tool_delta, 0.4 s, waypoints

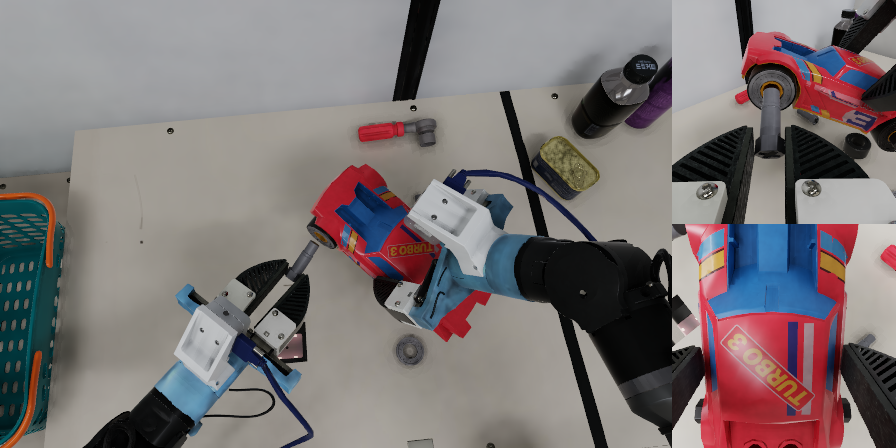R 85 552 160, -48 81 33, 59 2 81, 95. L -60 551 127, 58 24 78, 80 -1 -60, 20. Camera 723, -1 94 33, 100 1 0

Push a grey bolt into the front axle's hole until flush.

R500500500500500500459 L497500506500498500486
